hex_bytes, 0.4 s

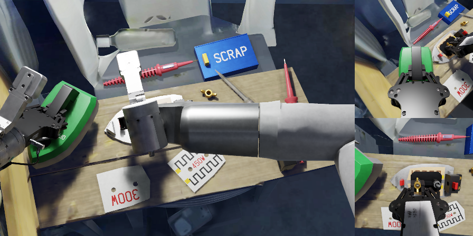R -80 1004 351, -12 91 40, 96 1 27, 15. L -243 928 332, 33 71 62, 89 0 -46, 22. Camera 1119, 0 95 33, 100 0 0

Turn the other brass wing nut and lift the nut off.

7FC8018059778144E8FFF800800800800800800FFF
